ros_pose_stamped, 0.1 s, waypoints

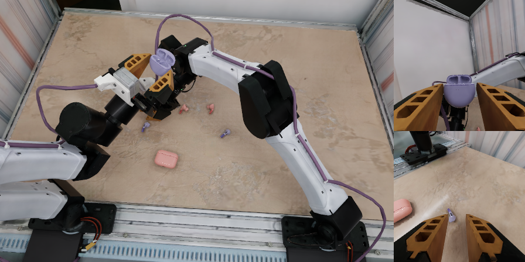R 293 167 48, -49 67 -56, 79 61 4, 28. L 259 106 281, 72 -59 36, -59 -80 -13, 49. Camera -125 8 716, 48 1 -87, 6 -100 2
right_pose: {position: {x: 0.2928, y: 0.1665, z: 0.0475}, orientation: {x: -0.382, y: -0.796, z: -0.221, w: 0.414}}
right_gripper: {position: 0.0283}
left_pose: {position: {x: 0.2594, y: 0.1056, z: 0.2814}, orientation: {x: 0.516, y: -0.227, z: 0.795, w: 0.222}}
left_gripper: {position: 0.0493}

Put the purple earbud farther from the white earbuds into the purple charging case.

right_pose: {position: {x: 0.2854, y: 0.1666, z: 0.0428}, orientation: {x: -0.393, y: -0.790, z: -0.202, w: 0.424}}
left_pose: {position: {x: 0.2588, y: 0.1049, z: 0.2819}, orientation: {x: 0.516, y: -0.229, z: 0.795, w: 0.222}}
left_gripper: {position: 0.0443}
